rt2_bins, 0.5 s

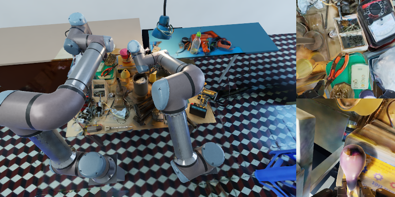R 772 0 148, 57 -20 -80, -31 85 -43, 20. L 637 305 269, 12 -3 -99, 26 97 0, 87. Camera -118 30 1006, 50 -3 -86, -8 -100 -1

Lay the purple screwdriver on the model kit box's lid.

0 128 128 128 128 128 128 255 128 128 128 128 128 128 0
